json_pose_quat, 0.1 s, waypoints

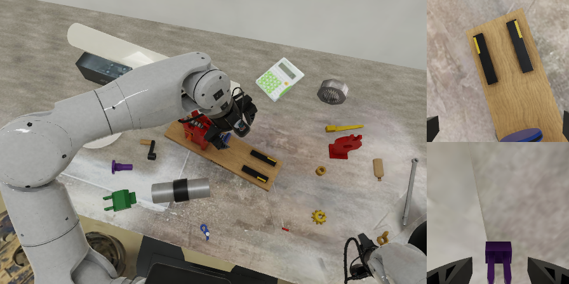R 236 -468 42, 16 -20 -97, 79 61 1, 37. L 444 -17 235, 6 -35 -94, -81 54 -25, 89. Camera 105 -29 965, 38 9 -92, 23 -97 0
{"right": {"position": [0.236, -0.468, 0.042], "rotation": [0.119, 0.440, 0.889, -0.054], "gripper": 0.037}, "left": {"position": [0.444, -0.017, 0.235], "rotation": [0.053, 0.450, -0.875, 0.172], "gripper": 0.089}}

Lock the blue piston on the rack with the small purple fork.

{"right": {"position": [0.238, -0.471, 0.032], "rotation": [0.117, 0.441, 0.888, -0.054], "gripper": 0.000}, "left": {"position": [0.444, -0.017, 0.236], "rotation": [0.053, 0.449, -0.876, 0.169], "gripper": 0.090}}
